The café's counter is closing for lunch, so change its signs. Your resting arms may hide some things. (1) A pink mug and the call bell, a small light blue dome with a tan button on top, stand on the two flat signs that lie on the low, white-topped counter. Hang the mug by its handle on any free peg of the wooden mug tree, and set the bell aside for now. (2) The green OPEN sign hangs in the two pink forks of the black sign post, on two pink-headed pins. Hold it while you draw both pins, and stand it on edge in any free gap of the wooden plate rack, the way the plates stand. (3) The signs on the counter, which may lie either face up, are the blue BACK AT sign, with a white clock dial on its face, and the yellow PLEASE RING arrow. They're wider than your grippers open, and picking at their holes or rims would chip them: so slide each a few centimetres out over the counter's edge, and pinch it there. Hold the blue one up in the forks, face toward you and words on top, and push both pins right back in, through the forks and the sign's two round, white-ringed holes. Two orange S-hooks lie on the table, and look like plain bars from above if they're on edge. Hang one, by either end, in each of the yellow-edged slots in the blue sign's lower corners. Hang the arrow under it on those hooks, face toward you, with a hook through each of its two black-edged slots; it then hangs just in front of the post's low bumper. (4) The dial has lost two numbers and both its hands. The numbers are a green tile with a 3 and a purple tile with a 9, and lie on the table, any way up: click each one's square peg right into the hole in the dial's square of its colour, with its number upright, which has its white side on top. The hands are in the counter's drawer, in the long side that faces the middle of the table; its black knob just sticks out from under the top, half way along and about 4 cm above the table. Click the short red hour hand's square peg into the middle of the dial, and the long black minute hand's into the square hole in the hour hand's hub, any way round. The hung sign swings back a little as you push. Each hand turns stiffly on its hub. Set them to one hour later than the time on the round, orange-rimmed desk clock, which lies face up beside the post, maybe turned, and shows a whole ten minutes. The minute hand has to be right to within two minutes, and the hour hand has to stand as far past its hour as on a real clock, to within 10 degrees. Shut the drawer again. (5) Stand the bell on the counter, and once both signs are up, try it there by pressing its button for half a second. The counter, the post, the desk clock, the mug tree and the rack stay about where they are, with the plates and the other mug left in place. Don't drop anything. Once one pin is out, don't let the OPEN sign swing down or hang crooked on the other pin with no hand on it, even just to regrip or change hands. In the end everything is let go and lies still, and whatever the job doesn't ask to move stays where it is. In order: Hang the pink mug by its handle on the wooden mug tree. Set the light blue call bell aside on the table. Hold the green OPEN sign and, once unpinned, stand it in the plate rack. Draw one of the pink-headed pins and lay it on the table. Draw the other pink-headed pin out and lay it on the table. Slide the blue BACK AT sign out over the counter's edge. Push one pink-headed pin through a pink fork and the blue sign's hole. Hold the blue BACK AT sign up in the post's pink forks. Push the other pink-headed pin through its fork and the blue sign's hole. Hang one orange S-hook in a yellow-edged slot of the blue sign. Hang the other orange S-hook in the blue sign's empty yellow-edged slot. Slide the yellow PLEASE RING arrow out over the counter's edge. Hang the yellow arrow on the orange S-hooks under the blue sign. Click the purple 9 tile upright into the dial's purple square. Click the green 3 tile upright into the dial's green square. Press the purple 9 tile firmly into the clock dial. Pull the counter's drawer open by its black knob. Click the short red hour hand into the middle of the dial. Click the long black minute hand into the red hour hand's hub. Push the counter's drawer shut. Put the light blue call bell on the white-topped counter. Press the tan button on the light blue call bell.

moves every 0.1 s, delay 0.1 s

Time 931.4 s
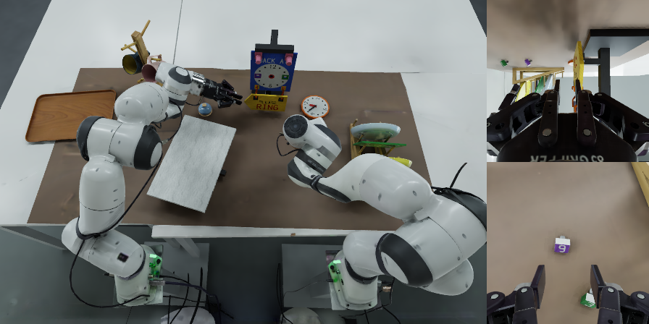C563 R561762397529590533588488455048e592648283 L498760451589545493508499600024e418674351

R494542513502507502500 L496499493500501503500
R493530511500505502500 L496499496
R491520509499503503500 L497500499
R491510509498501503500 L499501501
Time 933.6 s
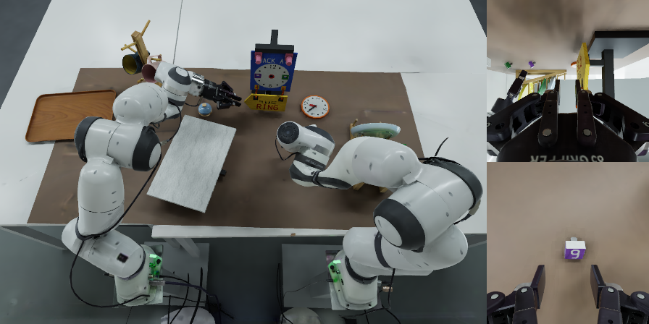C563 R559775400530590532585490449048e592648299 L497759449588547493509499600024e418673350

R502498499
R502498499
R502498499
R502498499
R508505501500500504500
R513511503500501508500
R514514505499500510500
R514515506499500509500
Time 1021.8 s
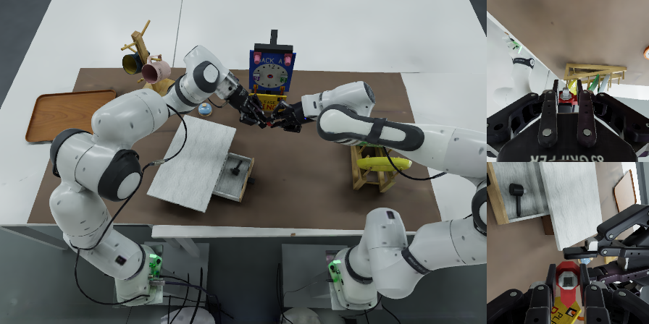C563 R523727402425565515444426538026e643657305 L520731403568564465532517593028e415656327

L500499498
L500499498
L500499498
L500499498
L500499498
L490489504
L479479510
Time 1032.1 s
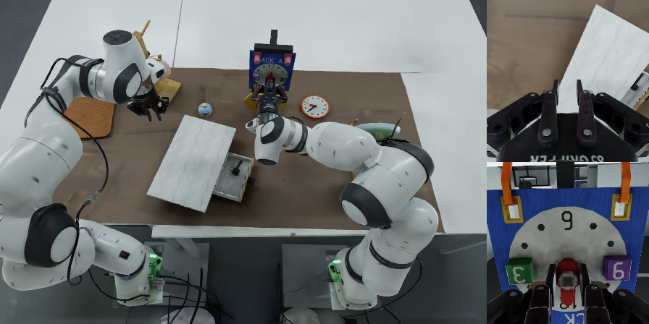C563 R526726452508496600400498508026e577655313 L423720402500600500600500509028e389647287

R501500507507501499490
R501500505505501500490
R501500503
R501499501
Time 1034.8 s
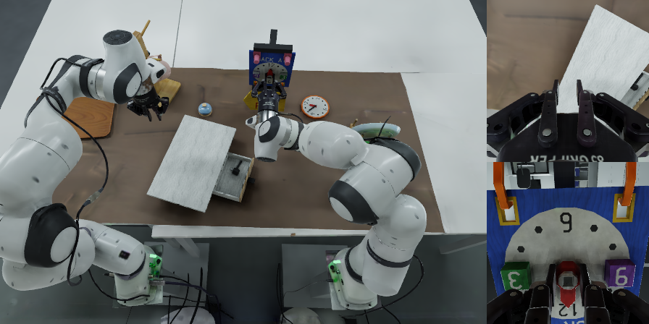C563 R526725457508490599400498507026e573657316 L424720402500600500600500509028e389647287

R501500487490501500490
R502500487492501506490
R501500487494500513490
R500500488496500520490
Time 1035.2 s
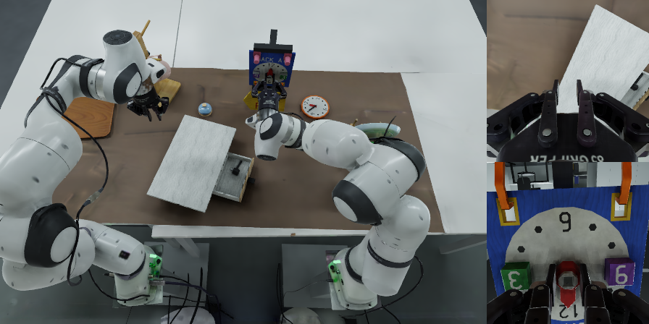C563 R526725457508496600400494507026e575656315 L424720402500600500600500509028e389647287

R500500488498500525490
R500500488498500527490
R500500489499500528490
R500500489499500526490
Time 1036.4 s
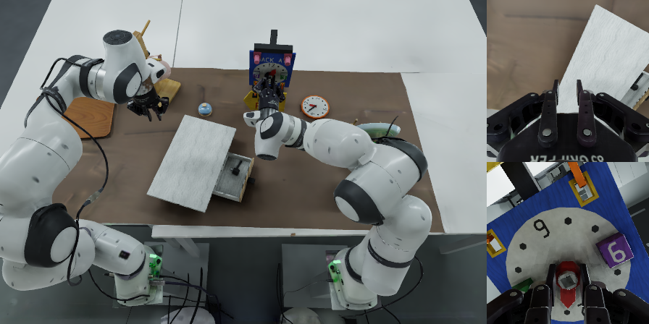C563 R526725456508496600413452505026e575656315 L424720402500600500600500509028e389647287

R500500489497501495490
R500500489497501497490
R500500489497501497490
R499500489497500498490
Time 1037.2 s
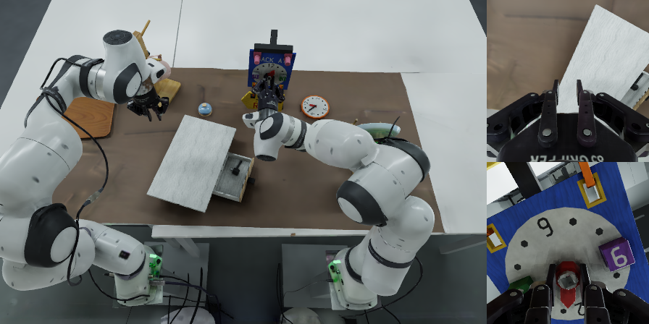C563 R525725454507498600410456506026e577655314 L424720402500600500600500509028e389647287

R503500498
hold
hold
R500499502
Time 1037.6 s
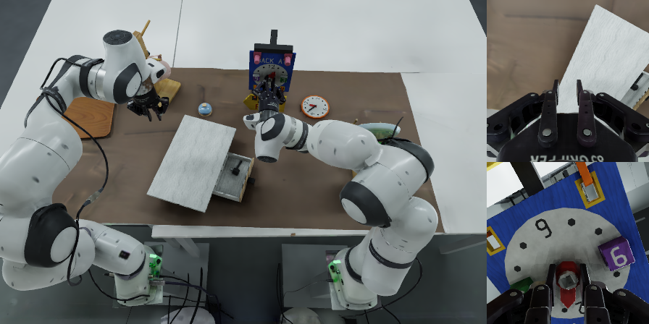C563 R526726453507499600410456506026e578655314 L424720402500600500600500509028e389647287

R500499502
R500499502
R500499502
R500499502
R500499502
R500499502
R500499502
R500499502
R500499502
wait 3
R500499502501501500521
R500499501501501500521
R499499501501500500521
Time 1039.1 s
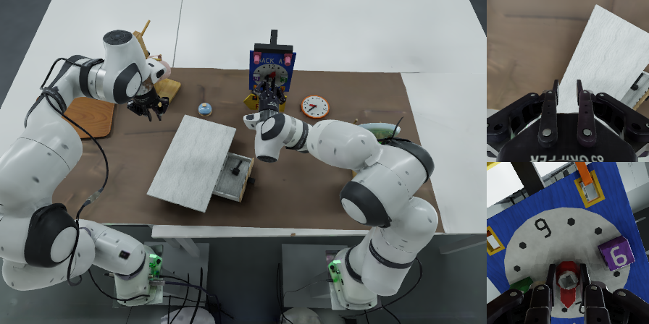C563 R526725453508499600411456507029e578655314 L424720402500600500600500509028e389647287

R498501501501500499514
R498505499
R499506499
R499506499
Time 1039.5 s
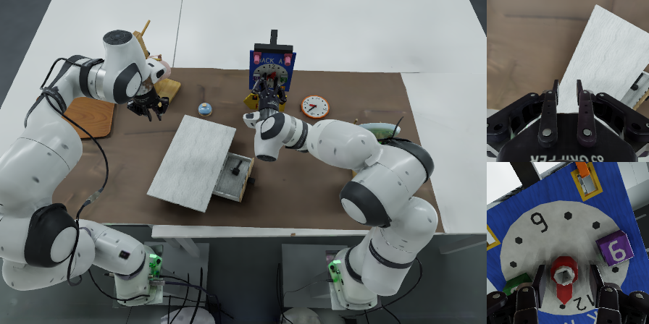C563 R526724454508498600411456506046e578655314 L424720402500600500600500509028e389647287

R499504499
R500502499
hold
hold
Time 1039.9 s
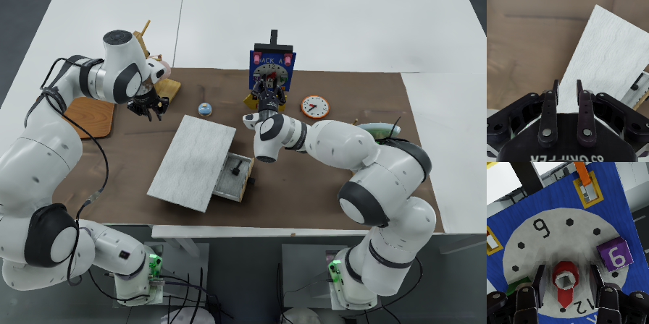C563 R526725454508498600410457506046e577655314 L424720402500600500600500509028e389647287

hold
R500500488
R499500477
R501500467499501502500
R505498460497503504500
R514493463495506510500
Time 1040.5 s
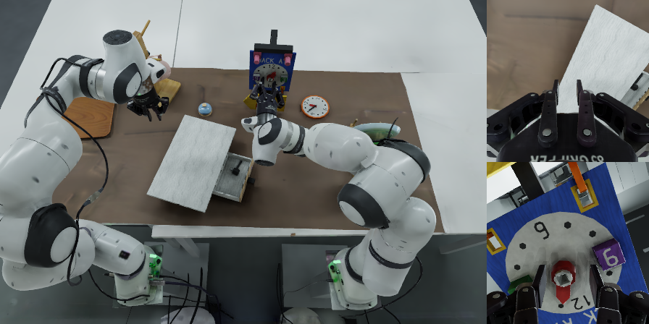C563 R524727450509497600410457507046e577655313 L424720402500600500600500509028e389647287

R522488469494509513500
R529484475492513519500
R533483477490516523500
R533482478489519527500
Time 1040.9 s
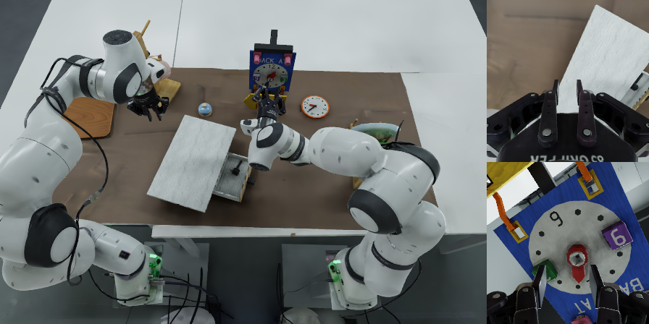C563 R529726443520504598418446519046e581652309 L424720402500600500600500509028e389647287

R531482477489520529500
R526482478490520530500
R522482479491520530500
R519483479491520530500 L510507496502496500500
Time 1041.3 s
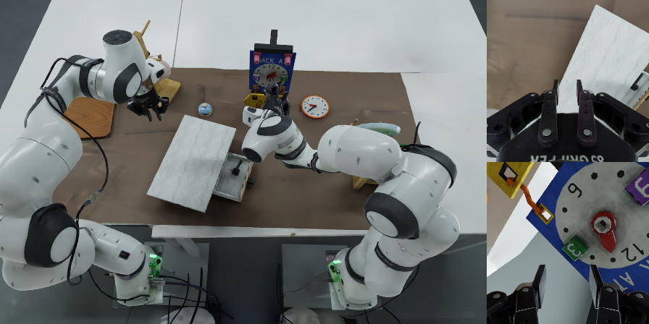C563 R539722437539525589447427544046e588650306 L424720402500600500600500509028e389647287

R517484480492520531500 L520513492503492499500
R514485480492521531500 L531520488505489499500
R512485480493521532500 L538526484506487500500
R510486480493522532500 L547530481507484500500
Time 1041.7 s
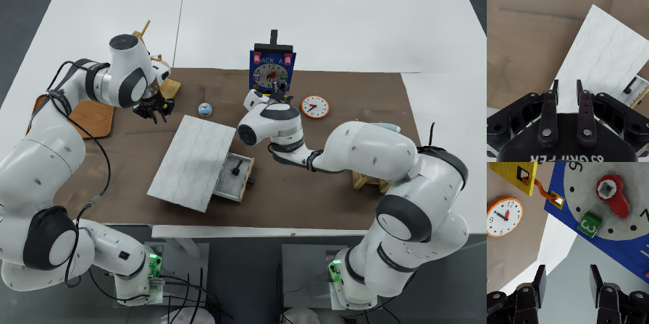C563 R543720433547543577477422558046e592649305 L429722401501600502598499518028e390647286

R509487481494522533500 L554533479508482500500
R508487482494523533500 L558534478509481499500
R507487482494524533500 L560534478509481499500
R506487481493525534500 L559533479509481499500
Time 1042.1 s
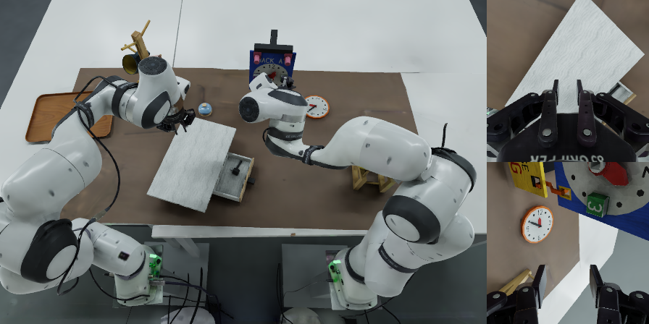C563 R545719427546563562515425565046e596648304 L447731395500600509593497536028e391648283

R504487480493526535500 L558533480509481499500
R503487480492527536500 L558534481508481499500
R503486479492528537500 L558536483508481500500
R502486478491529537500 L557541484508480500500
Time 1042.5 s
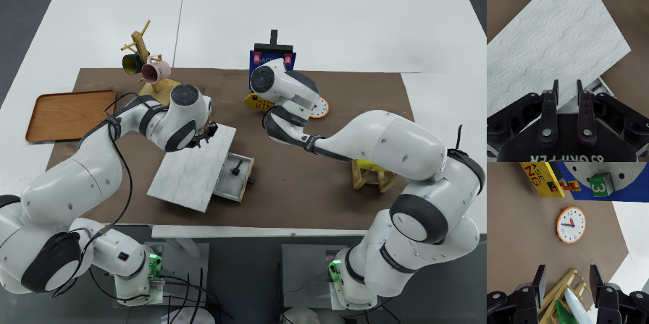C563 R544718422535582544554443562046e599648303 L465739386500599517583491555028e395648282

R501486477491530538500e529498486 L555544485509479501500
R500486476490530538500e531498483 L549550484510478501500
R499486477490530538500 L544554483510477501500
R497485477490530538500 L531554483509478501500
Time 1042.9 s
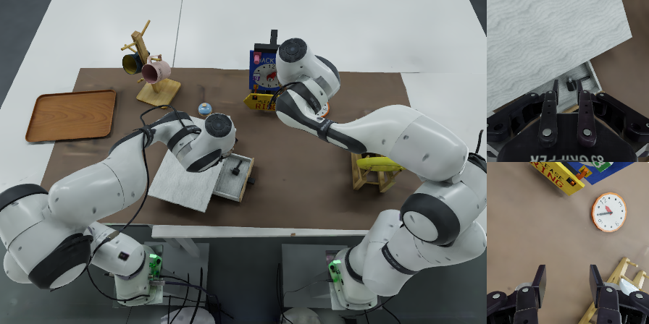C563 R543716416513596526586476546046e605647301 L482750378496597525567484572028e401648286

R496487475489530539500 L521552484508480500500
R497488474488530539500 L509546487507484500500
R500489474487530539500 L501541490506487500500
R502488474487529538500 L498528496504492500500
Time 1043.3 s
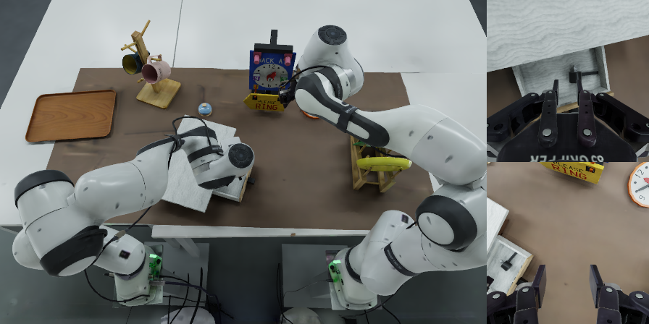C563 R541714411483597514597514519046e613647298 L488764370489594531549478584028e407648292

R503488473487528537500 L498517501503497500500
R503488474488525534500 L500508505
R504488475489522530500 L501504506502502500500
R505488478490519527500 L501504505502502501500
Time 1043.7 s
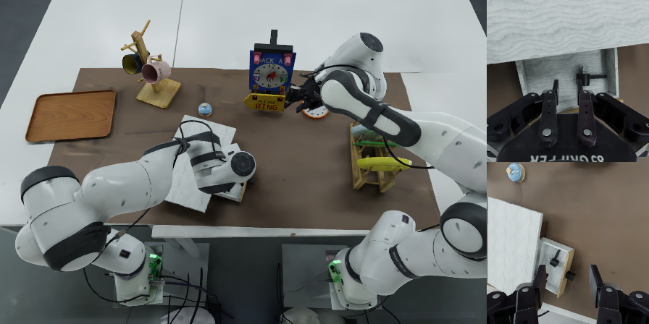C563 R540712405451587510586550488046e625649292 L487769369487594531543477587028e408648294

R505488480490517524500 L501504505502503501500
R506488482491516522500e534513474 L501505504
R506487484492515521500e531513475 L502505502
R506489487495511515500 L501504501
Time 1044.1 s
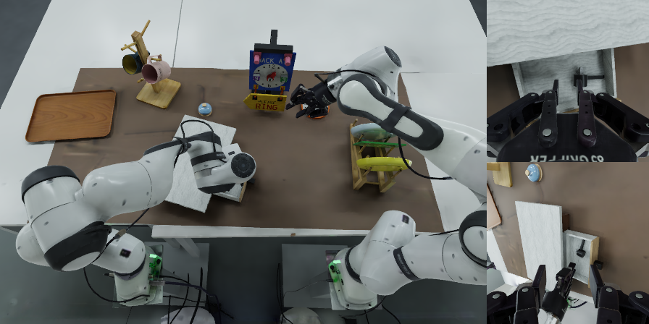C563 R540711402437577509573563473046e633651288 L488769370487593534545475586028e409648294

R506490490497508510500 L501502500
R505490492499506506500
R505490495500505505500
R505491496501504504500
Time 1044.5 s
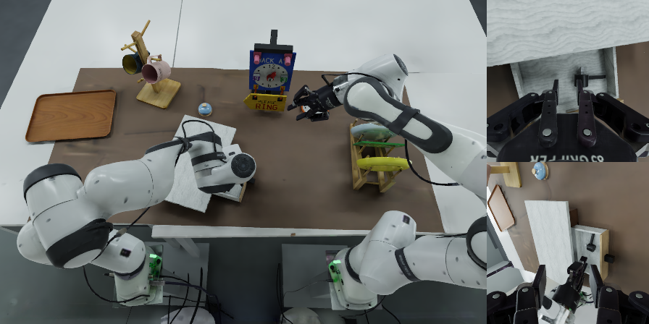C563 R540710400432573509567567467046e636652286 L488770370487593533546476586028e409648295

R505491496501504504500
R504492495501503503500
R503494495500502503500
R501496496
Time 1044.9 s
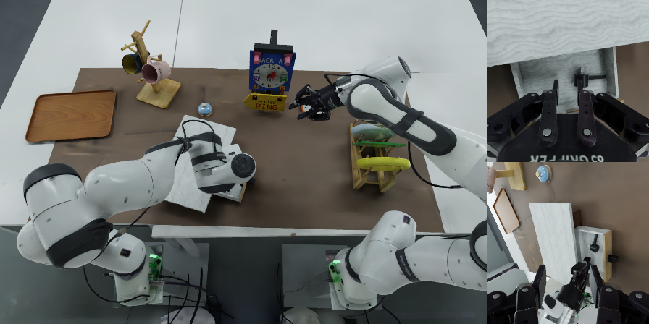C563 R541709400430571512564569465046e637653284 L488770370487593533546476586028e409648295

hold
hold
R499502502
R499502503
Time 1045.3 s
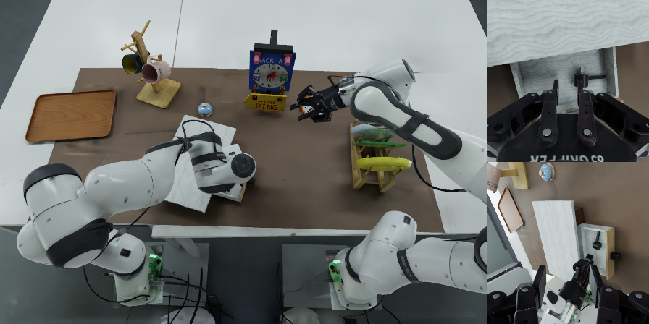C563 R542707398429569512562570465046e639654283 L488770370487593533545476586028e409648295

R499502503
R499502503
R499502503
R499502503
R499502503
R499502503
R499502503
R500502503
R500501503
R500499503
R500498502
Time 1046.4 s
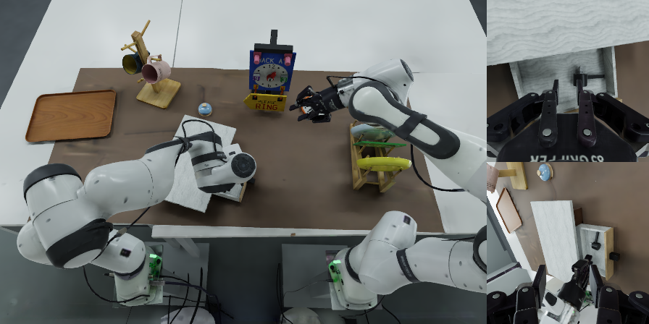C563 R541708398429570512563569464046e638654283 L488770370488593533545476586028e409648295

R500498502
hold
hold
hold
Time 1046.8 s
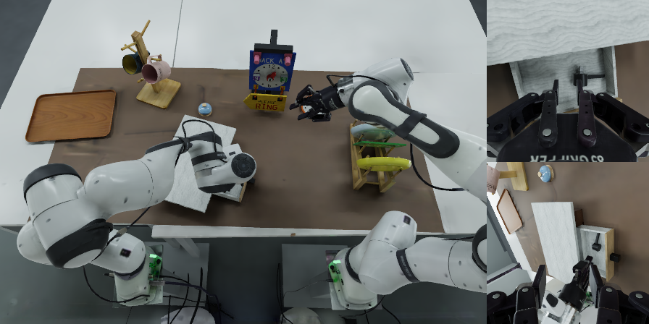C563 R541708399429570512563569464046e638654283 L488770370487593533546476586028e409648295

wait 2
L498502506494500499500
L498505511487500498500
L497509517479500497500
L499513520473500496500
L502518522469500495500
L505522522468500495500
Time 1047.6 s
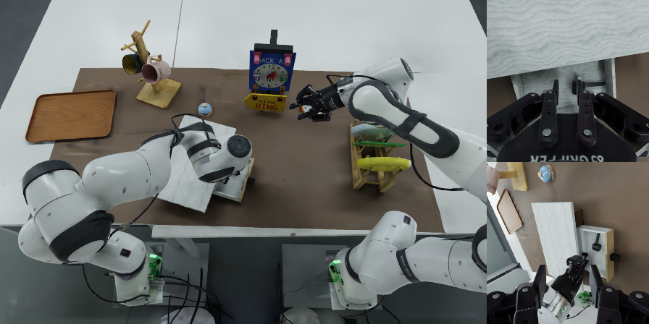C563 R541708399429570512563569464046e638654283 L484769375487598516545491589028e409649301

L509520517475501495500
L511521514478501495500
L511520510480501495500
L509516506483500495500
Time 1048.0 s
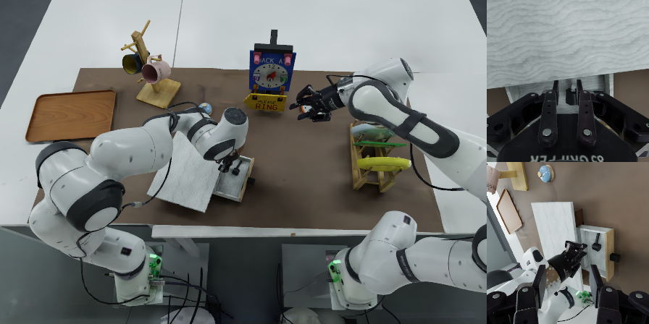C563 R541708399430570512563569464046e638654283 L484774380488599496545509589028e411651313

L508515504487500495500
L507515502491500496500
L506515499493500496500
L506513498495500496500
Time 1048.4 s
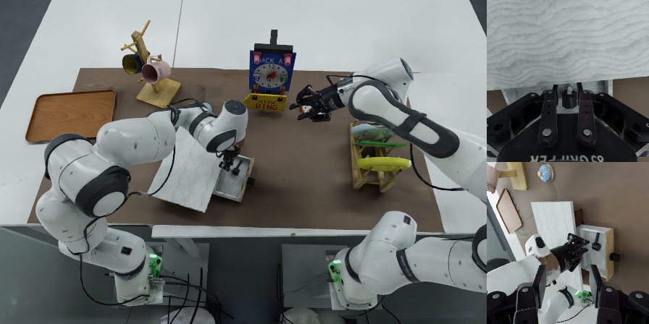C563 R541708399429570512563569465046e638654283 L484776381489599489545515588028e412653319

L506514499495500496500
L506515499496500496500
L506514500496500496500
L506513500496500496500
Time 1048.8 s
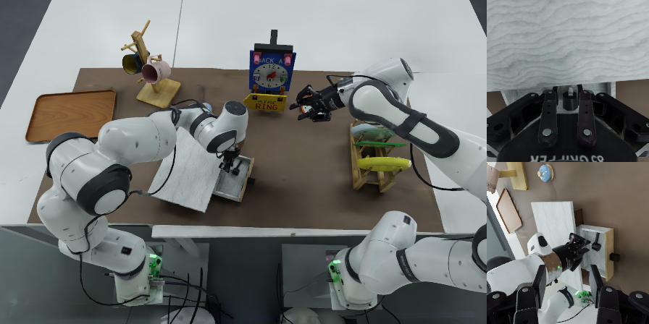C563 R541708399429570512563569465046e638654283 L484778381489599488545516588028e412653320

L506512501497500496500
L507510501497500496500
L507510502497500496500
L506510502497500496500
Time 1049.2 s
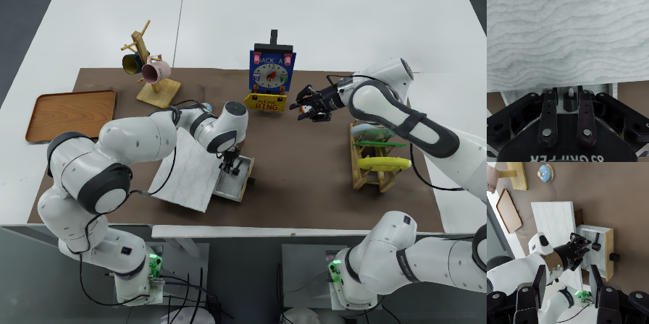C563 R541708399429570512563569465046e638654283 L484778380489599487545516588028e413653321

L506509501497500496500
L504507501497500497500
L503503501
hold
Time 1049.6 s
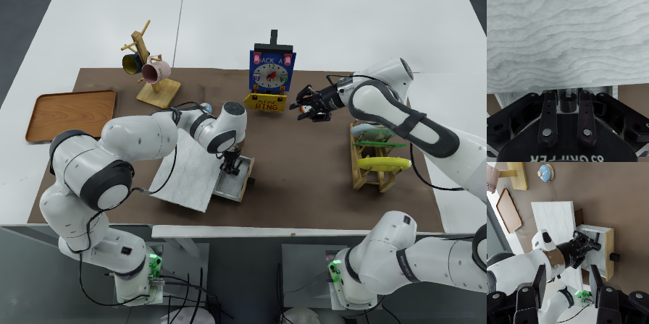C563 R541708399429570512563569465046e638654283 L485781380492598485545517587028e413654323

L501497501
L500497500
L499498499
L499498499
